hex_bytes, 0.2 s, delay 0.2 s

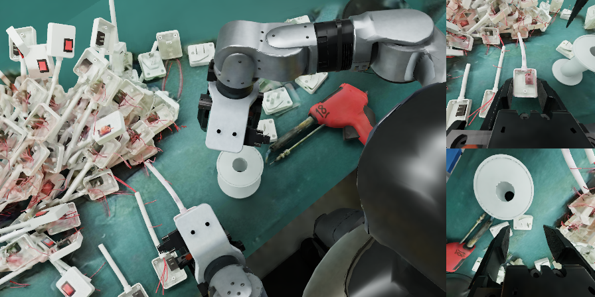R -2 711 279, -12 97 -21, -98 -8 15, 54. L -51 728 143, -40 64 66, 86 1 51, 35. Camera 770, -1 94 33, 100 1 0

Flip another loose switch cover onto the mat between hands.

7F480281081180A823562806800800800800800A6D
